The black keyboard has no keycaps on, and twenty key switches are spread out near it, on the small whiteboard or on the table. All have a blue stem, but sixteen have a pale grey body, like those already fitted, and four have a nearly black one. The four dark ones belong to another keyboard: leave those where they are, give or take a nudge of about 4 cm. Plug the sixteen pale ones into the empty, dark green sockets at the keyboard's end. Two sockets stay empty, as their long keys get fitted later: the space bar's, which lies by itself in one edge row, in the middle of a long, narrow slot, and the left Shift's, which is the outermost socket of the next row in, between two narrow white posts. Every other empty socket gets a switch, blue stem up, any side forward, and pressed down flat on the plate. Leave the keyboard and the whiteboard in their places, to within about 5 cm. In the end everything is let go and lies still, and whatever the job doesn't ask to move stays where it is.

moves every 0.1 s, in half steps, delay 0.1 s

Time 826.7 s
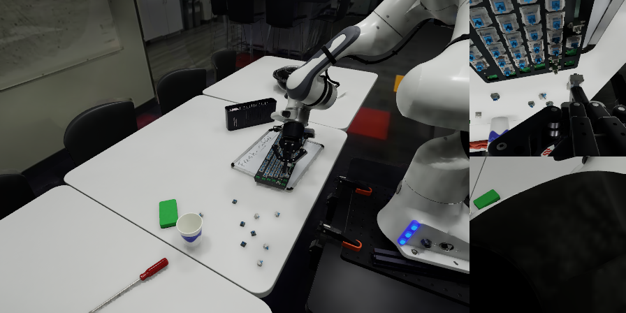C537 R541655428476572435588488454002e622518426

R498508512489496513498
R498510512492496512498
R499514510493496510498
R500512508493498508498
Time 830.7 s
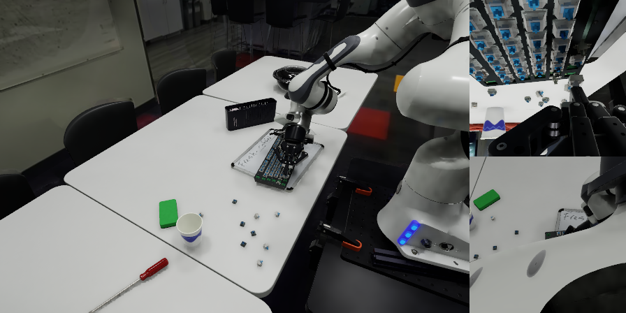C537 R542658429474566430591492459002e625525428

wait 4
R499504502
R499506502
R499508502
R499512504
R499512504
R497514503
R495516503
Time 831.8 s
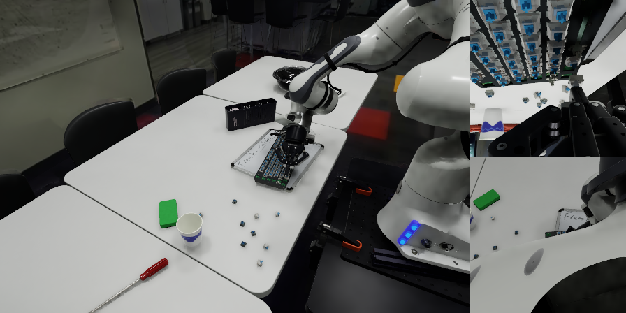C537 R543658429474566430591492459002e625525428

R493516502
R492518504
R492518504
R490518505
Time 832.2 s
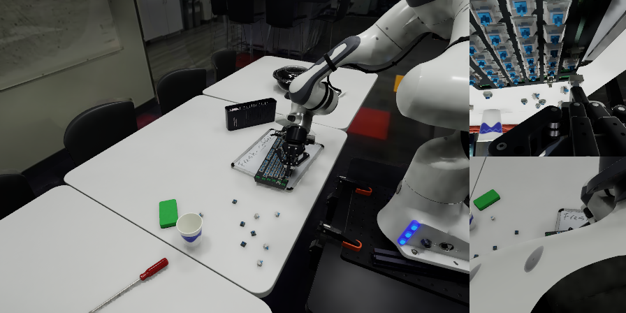C537 R544659428475566430591491459002e624525428

R490518505
R487518507
R487516507
R487516507
R487516508
R487516508
R487514507
R489512507
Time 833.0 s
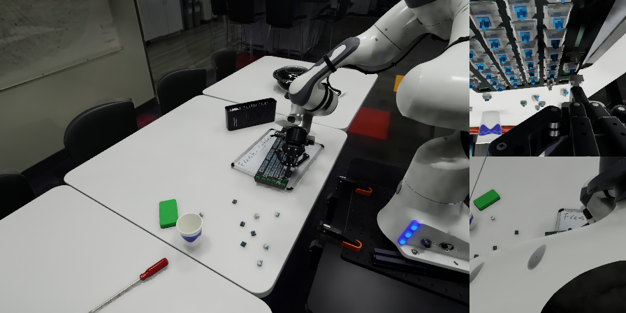C537 R543660428475567430591492459002e624526429

R494508505
R494508505
R494508505
R494504505
R494498505
R495500503
R497500503
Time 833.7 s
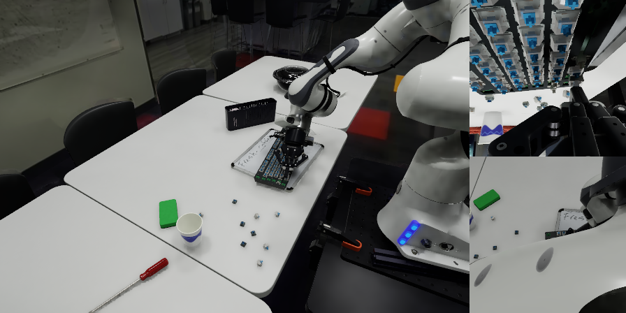C537 R543661429474567430591492459002e624527429

R497502501
R497502501
R497502501
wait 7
R494502498
R490502497
R489502496
R487502496
R487502496
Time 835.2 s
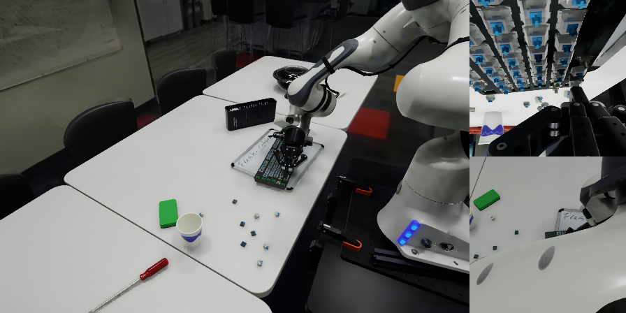C537 R542661429474567430591493459002e624527429

R489502496
R494498498
R496496499
R500496500
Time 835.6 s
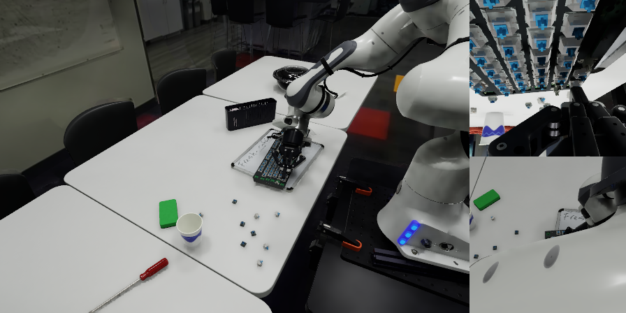C537 R541662428474567430591493459002e623528430

R502498501
R502500501
R504502501
R504502501
R504502501
R504502501
R504502501
R504502501
R504502501
R504502501
R504502501
R504502501
R506502500
R507500498499502502498
R512500495498502508498
R514500494496500511498
R516502495493500515498
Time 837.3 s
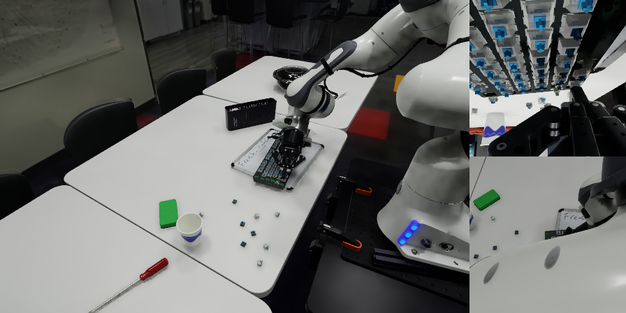C537 R541662428473566430591493459002e624529430

R518502495492500518498
R516502495491500520498
R514502496491500520498
R509502497492500518498
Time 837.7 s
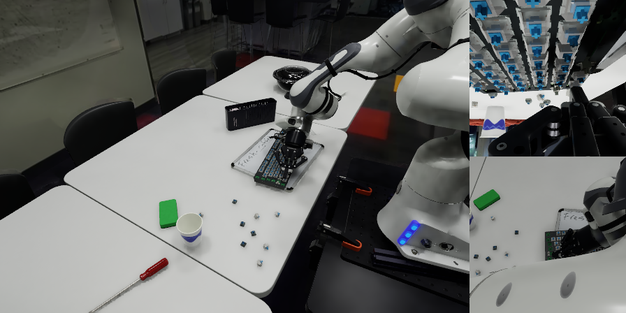C537 R542662428469563429591498458002e627531429

R508502496493498517498
R505502497494498513498
R505502497497498510498
R505502497498500508498
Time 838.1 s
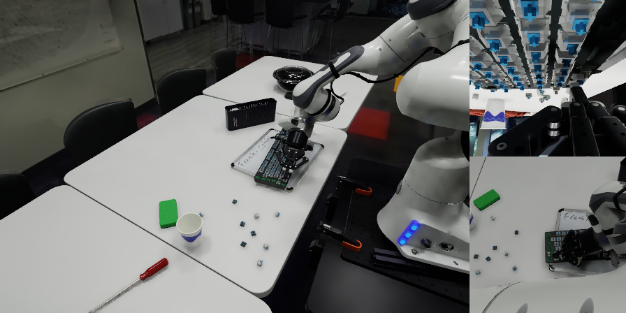C537 R542662429466560427591501459002e630534429

R505502497498500506498
R505502497498500506498
R503502497498500506498
R503502497498500506498
R503502497498500506498
R503498497498500506514
R503494497498500506509
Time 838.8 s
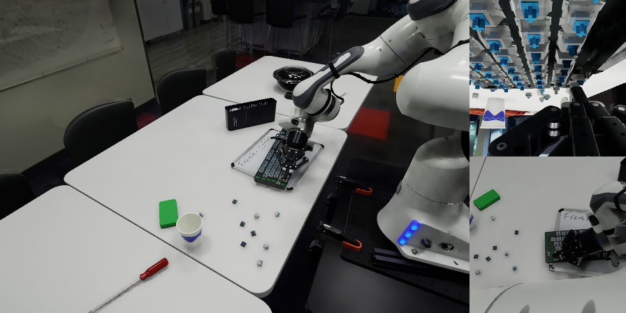C537 R542662429466560427591501459004e630534429

R504476495498500506508
R502458494498500506500
R493440489501502503500
R482424484504504499500
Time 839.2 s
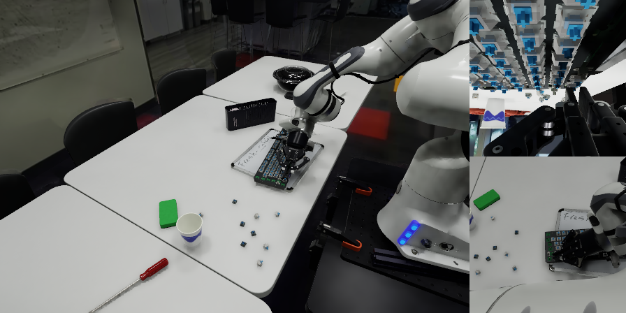C537 R542662429466560427591502458012e630533429

R457426470509510492522
R438436457514514483523
R445450453512514483520
R442462446512514483511
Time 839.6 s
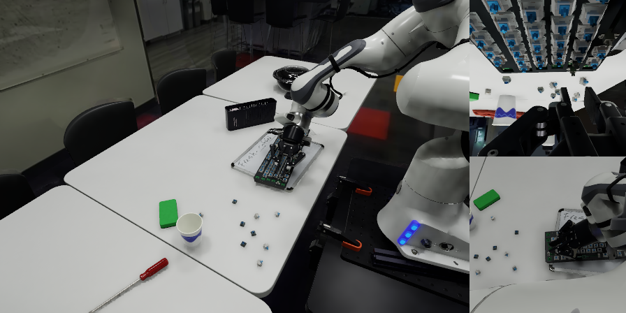C537 R534656427464565433588500453032e629529428

R437470447512514481500
R429474446514516481500
R423476444515516480500
R423476446515518480500
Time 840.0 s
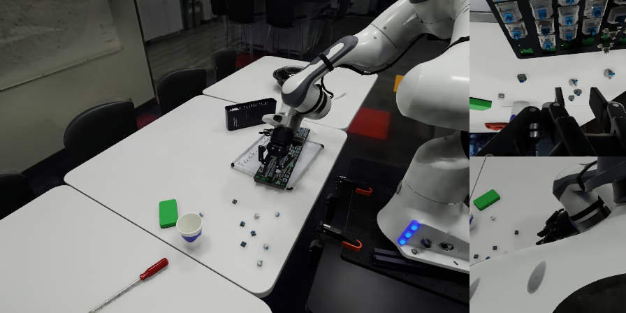C537 R522655421464571440584497446035e621524429

R424476447515518480500
R426476449517518480500
R430478451517518480500
R432480451517520480500
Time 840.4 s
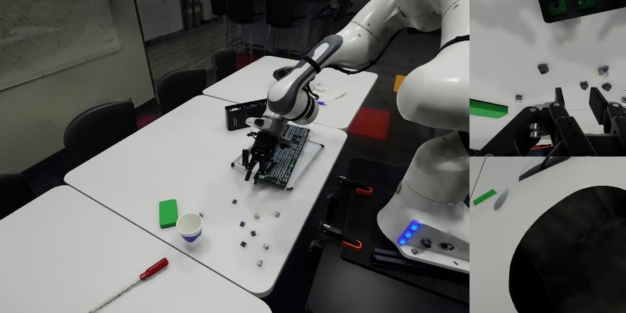C537 R507654414465578448579495439035e608520429

R435484454517520480500
R438486457519520481500
R437488459519520479500
R439494462519522481500
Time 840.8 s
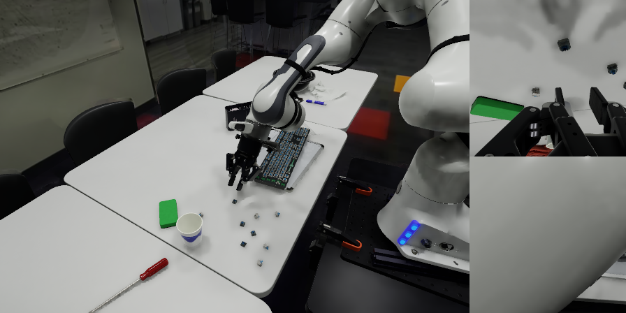C537 R493654407465583457572494431035e592516426

R437500466519522481500
R434506469520522483500
R455502484515516486500
R452510487516518488500
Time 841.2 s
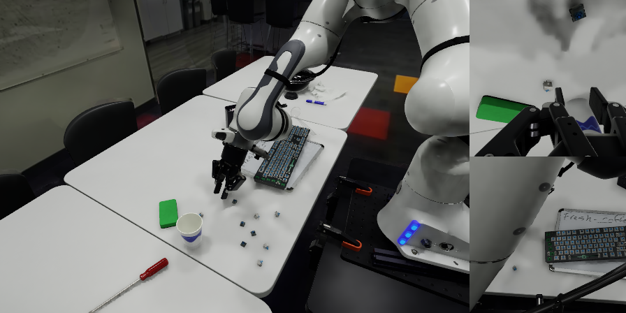C537 R482656400468588466565495425035e575513420

R449516488516520488500
R456520493516520488500
R454524487514520490500
R456524488513518492500
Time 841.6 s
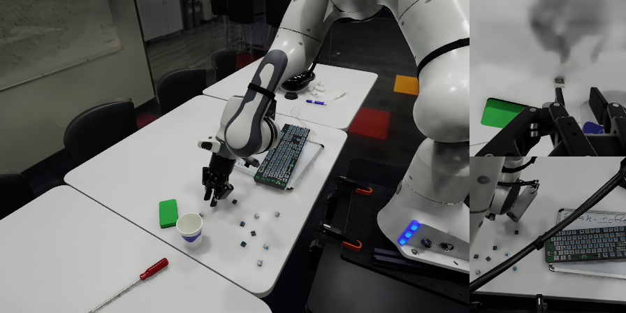C537 R475661397470592474559497419035e561513412

R464520493511516493500
R473522498508512496500
R481524500505512497500
R488524505503510499500
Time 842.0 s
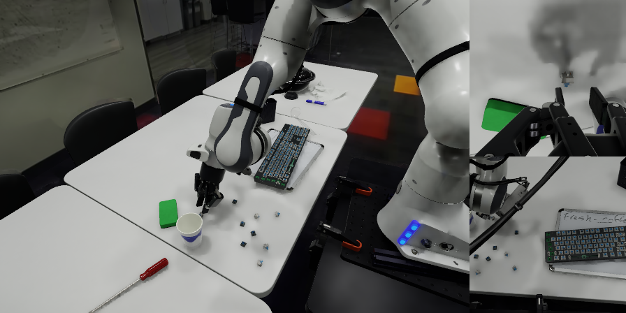C537 R469664394471594480556500417035e552515405

R496524507501508498500
R498522506501508498500
R498520506500506500500
R499518504
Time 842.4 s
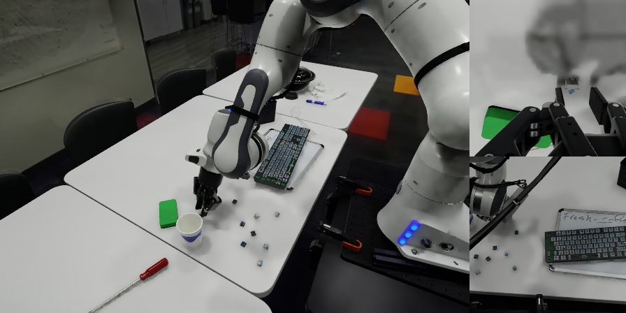C537 R469668395472594481554500416035e549518404

R499516502
R499512502
R499510502
R499504502
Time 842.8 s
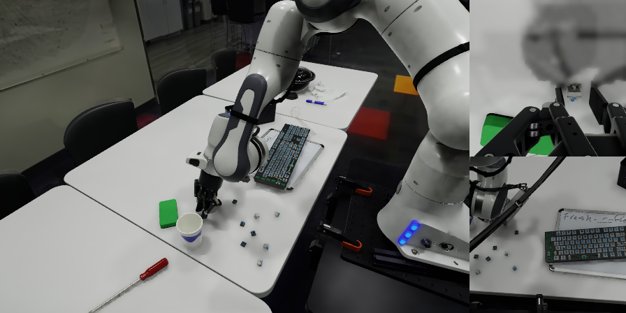C537 R469671395471594481553500416035e549520405

hold
R501498504
R501496504
R501496503
R501496503
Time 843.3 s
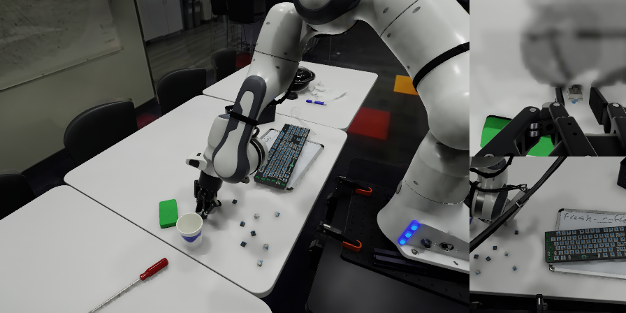C537 R469671395471594481553500415035e548521405

R502496501
R502496501
R504496501
R504496501
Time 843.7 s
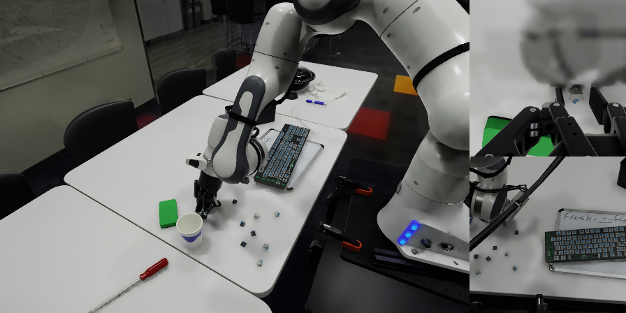C537 R468671395471594482552500415035e548521405

R504496501
R504496501
R504496501
R504496499
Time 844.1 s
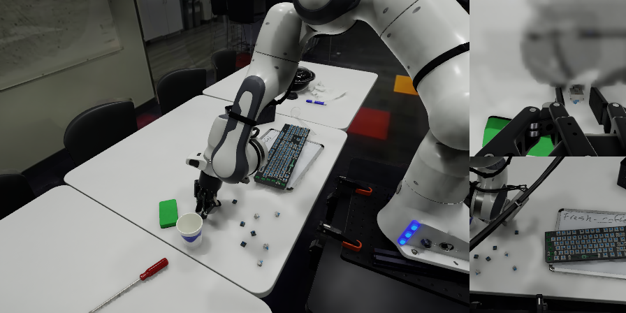C537 R468671395471594482552500415035e548520404

R504498499
R505498497
R505498497
R505500497
R503500497
R503500499
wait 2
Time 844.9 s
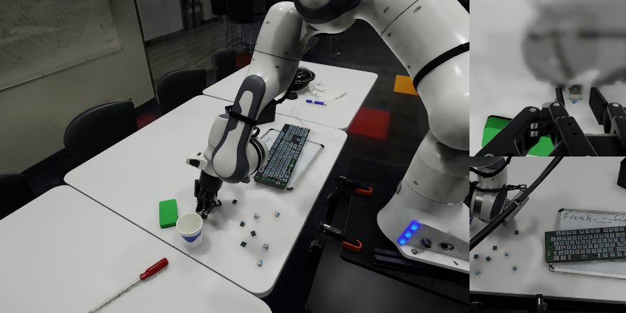C537 R469671395471594482553500415035e548520404

hold
R500500500500500500484
R500502500500500500484
R500502500500500500469
R500502500500500500478
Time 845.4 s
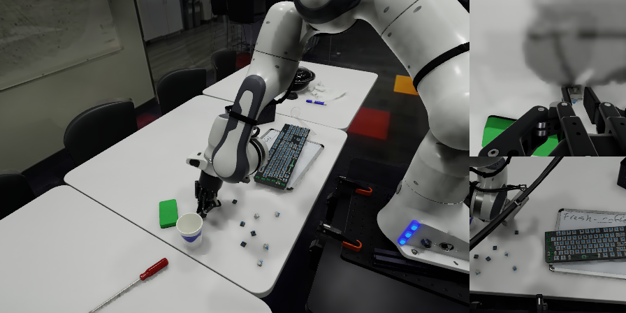C537 R469671395471594482553500415018e548520404

R500502500500500500482
R500500500500500500486
R498488499500500500486
R498476499500500500486
R510474514
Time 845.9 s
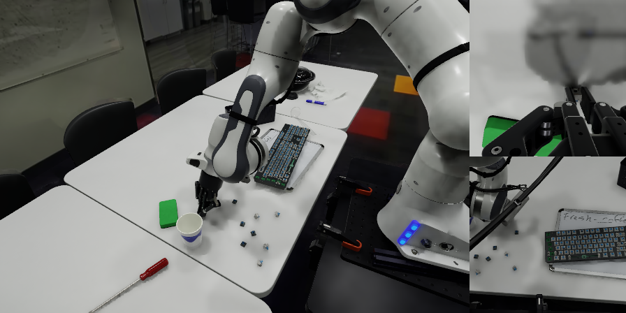C537 R469670396471594482553500415014e549519404

R521474526
R540480546
R551488558
R552492556
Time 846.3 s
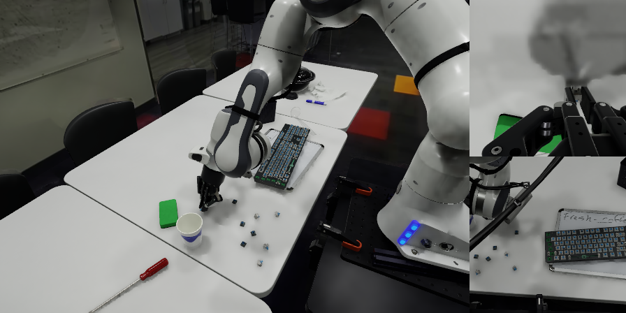C537 R472668402471594484551502414014e552517406

R544494545496496499490
R534496532496494501490
R523496520496494501490
R515496511496494501490
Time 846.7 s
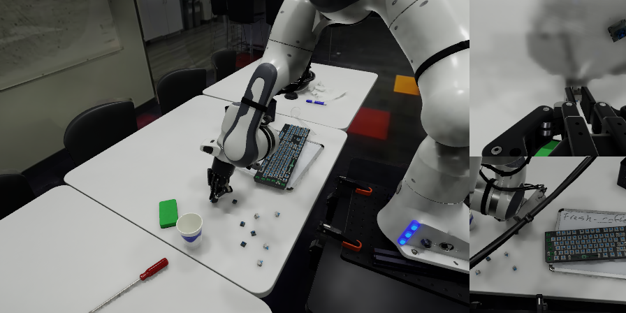C537 R479668410471594484551501414014e557516410

R510498507496494501490
R507500504496494501490
R505502504496496501490
R502504501
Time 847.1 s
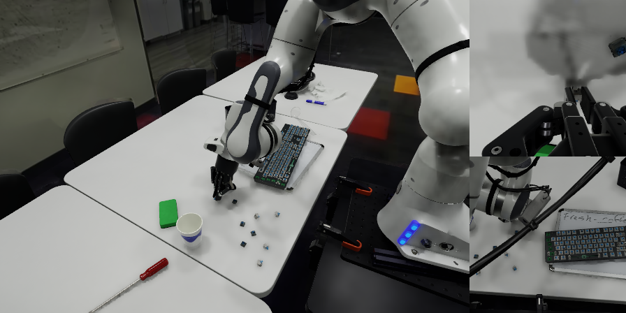C537 R481669412472595484551500414014e559516412

R499508497
R495512494497496503490
R494514492497494503490
R494516494497496503490
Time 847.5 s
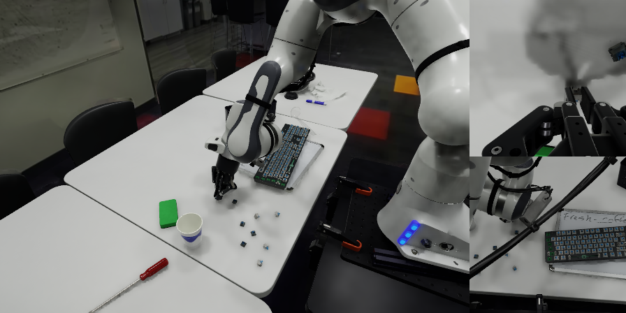C537 R482669412472595483552500414014e559516412

R493514496
R492512498
R492510500
R491508501
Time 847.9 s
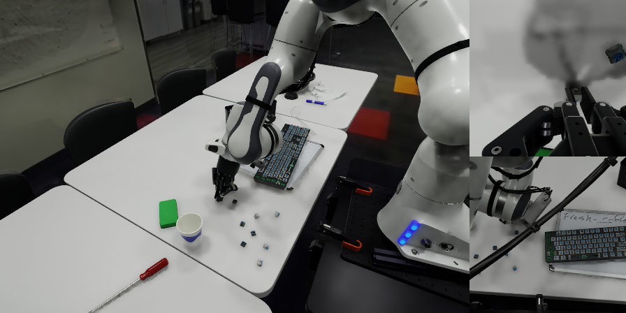C537 R482670411472595483552500414014e559517413

R491508501
R489508501
R489508501
R487506500
R487504500
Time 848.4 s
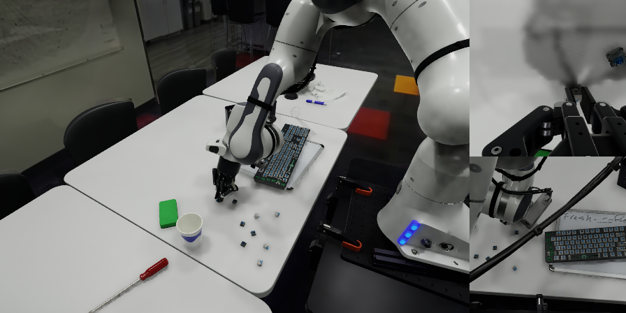C537 R482671411472594482553500415014e560518414

R489502501
R494500500
hold
hold
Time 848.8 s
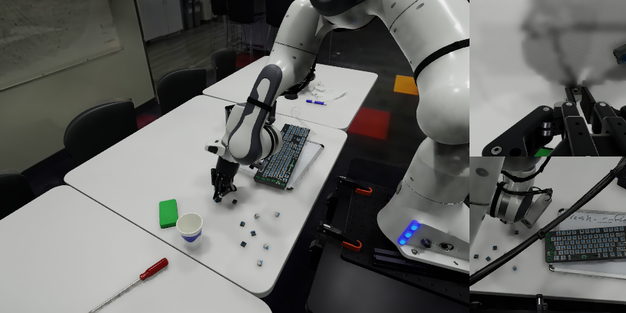C537 R481671411471594482553500415014e560519415

hold
hold
R503500499501500498514
R503500499501500498508
R503500499501500498512
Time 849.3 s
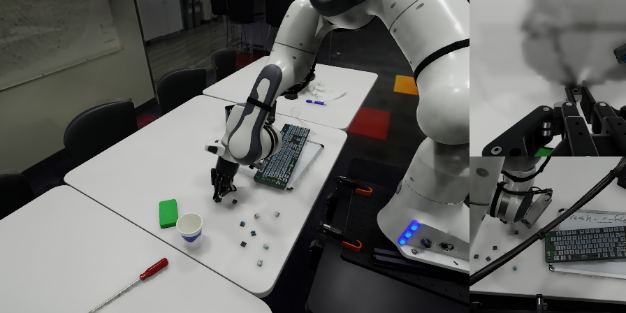C537 R481671411471594482553500415022e560519415

R503500499501500498505
R503490499501500498511
R502478501501500498508
R500476500504500493506
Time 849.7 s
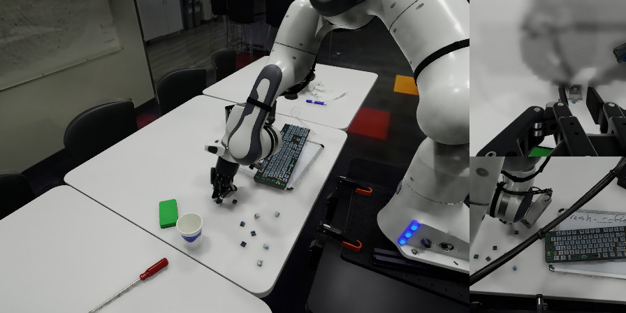C537 R481671411471594482553500415034e559519414

R500476500509498486500
R501480496517498474500
R501482498523498461500
R494482498528500457500
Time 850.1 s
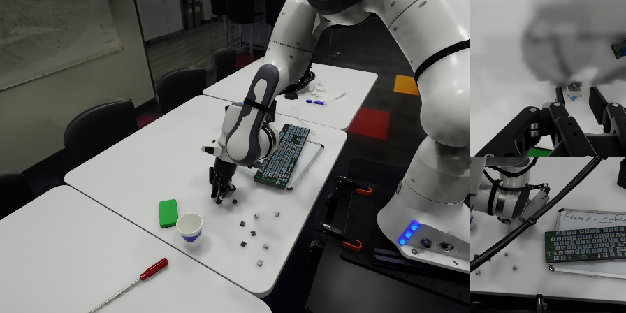C537 R481671410479597486553499415034e553516406

R488476498529500455500
R487476500531502455500
R491480503529502455500
R495486509529502455500
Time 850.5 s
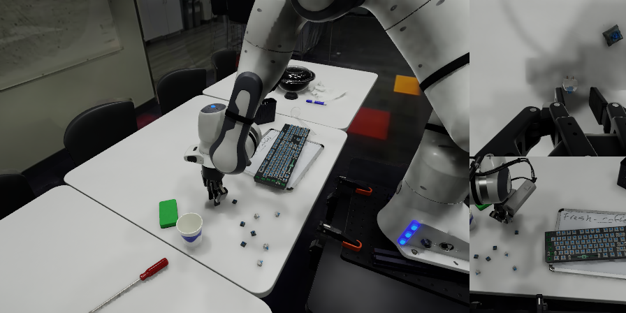C537 R479669408502600501554500416034e540512386

R496492511529502455500
R496500513525502460500
R495508515523502465500
R495516515516502476500
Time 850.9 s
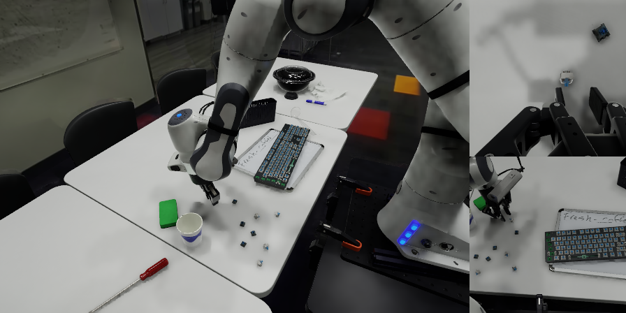C537 R478667407522597513554500416034e534514372

R497518516512500481500
R500518515506500487500
R502516513505502491500
R503512511502502494500
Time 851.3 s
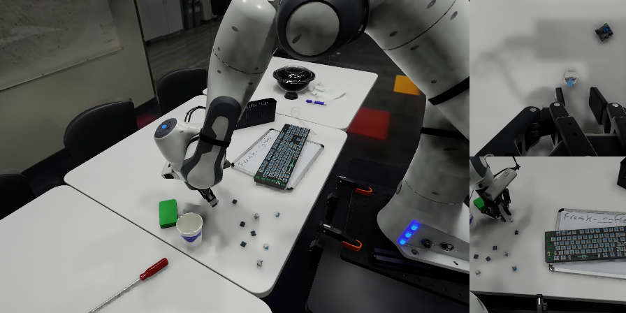C537 R477670408527595518554500416034e531518369

R503508509
R502504507
R503502505
R503500503
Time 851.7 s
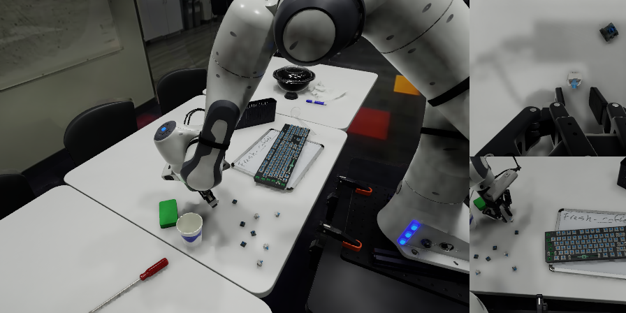C537 R477671409528594518553501415034e530519369

R505500504
R505500504
R503500503
hold
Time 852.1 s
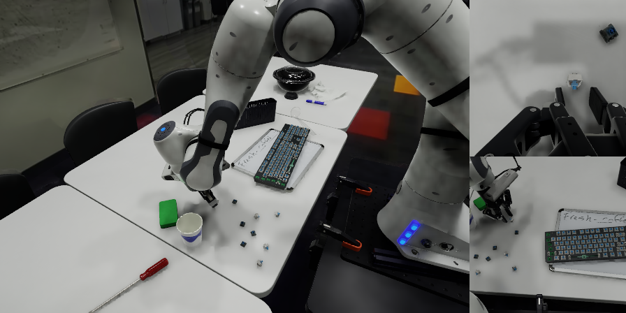C537 R478671409529594518553500415034e530520369

hold
hold
hold
hold
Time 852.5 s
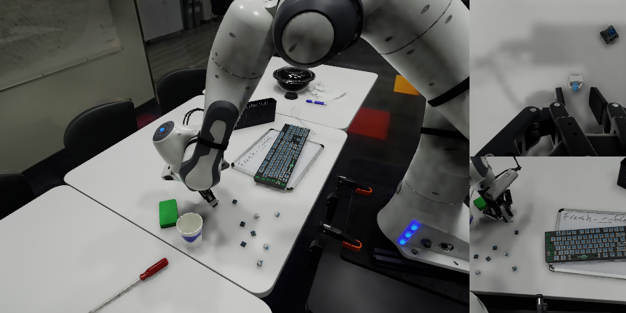C537 R478671409530594518553500415034e530520369

R498500499500500500482
R498500499500500500482
R498500499500500500475
R500502500500500500485
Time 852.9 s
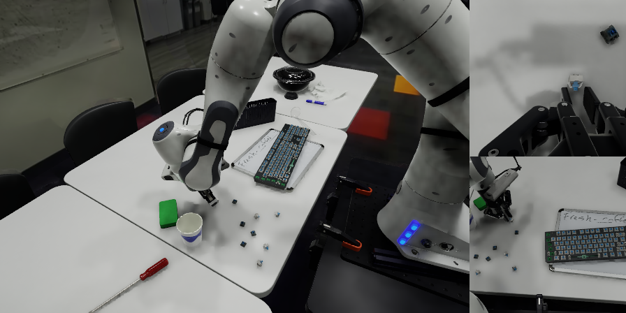C537 R478671409530594518553500415014e530520369

R500502500500500500493
hold
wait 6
R500500500500500500493
R500500500500500500493
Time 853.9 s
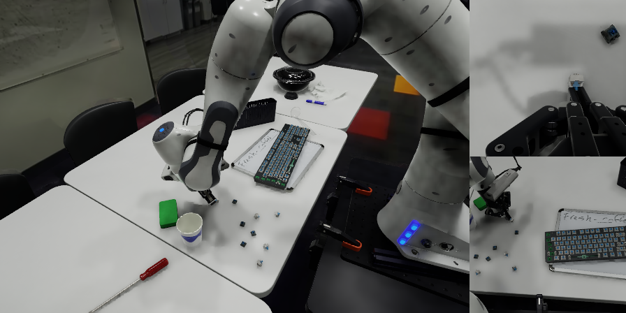C537 R478672409530594518553500415005e530520369

R500500500500500500495
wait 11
R501454498
R501410498
R508384500495498503498
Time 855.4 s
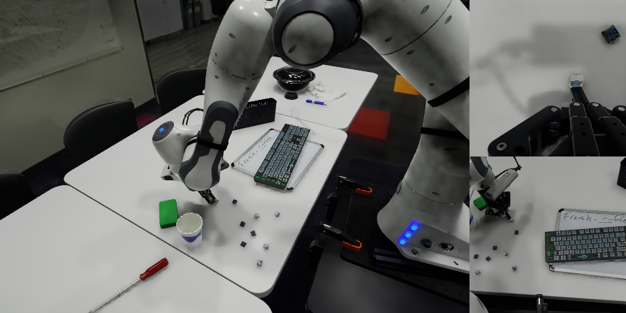C537 R477670410530594519553500415002e531518369

R519370500488496505498
R549398505474488511498
R575430509461484517498
R597460512451482522498
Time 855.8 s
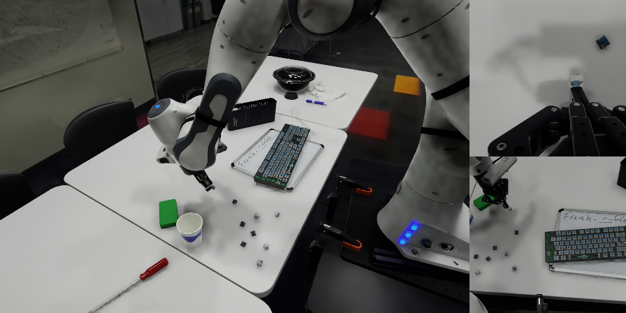C537 R478655412527595514556496417002e538508373

R605478514447480529498
R605482514448480532498
R601480513451478535498
R595478511454478538498
